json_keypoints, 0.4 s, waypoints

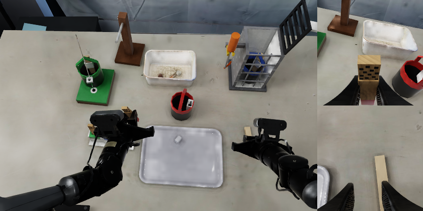R 274 -241 75, 61 12 -78, 3 -99 -13, 30. L 301 119 163, 89 -12 -44, -3 -98 21, 17. Camera -3 4 850, 44 5 -90, 5 -100 -3
{"right": {"points": [200.8, -255.6, 168.5, 273.4, -216.5, 77.9, 274.8, -266.0, 71.4]}, "left": {"points": [194.6, 133.6, 215.6, 300.6, 100.4, 166.5, 301.7, 136.9, 158.5]}}

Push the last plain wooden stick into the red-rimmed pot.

{"right": {"points": [182.9, -263.9, 152.6, 250.4, -233.8, 54.7, 253.9, -284.1, 54.6]}, "left": {"points": [171.2, 157.1, 178.0, 273.9, 140.1, 117.6, 275.3, 160.0, 117.8]}}
